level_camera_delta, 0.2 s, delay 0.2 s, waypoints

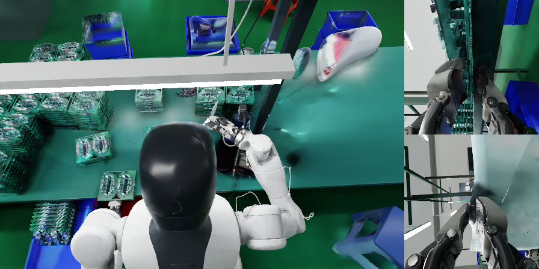R 38 848 569, -75 10 65, 8 100 -6, 8. L -428 1215 314, -5 0 100, 0 100 0, 14. Camera 1216, 0 87 50, 100 0 0

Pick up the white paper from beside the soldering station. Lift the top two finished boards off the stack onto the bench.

R383509526501499501492 L501501500500500500501
